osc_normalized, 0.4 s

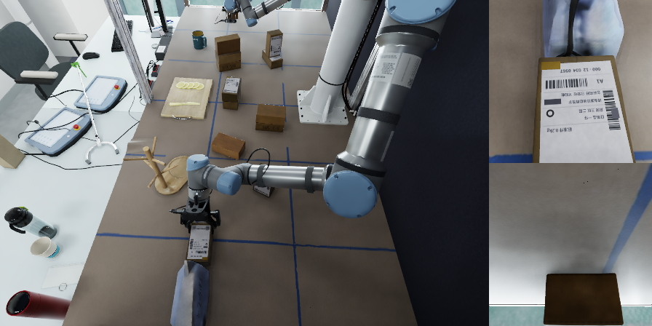R 563 -982 70, -1 -86 -52, 100 -1 0, 88. L 576 781 36, 0 48 -88, 100 -1 0, 87. Camera 408 1111 1003, 1 -57 -82, -100 -3 1

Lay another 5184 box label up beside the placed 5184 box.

[0.000, 0.000, 0.000, 0.000, 0.000, 0.000, -1.00, 0.000, -0.078, 0.132, 0.000, 0.000, 0.000, -1.00]
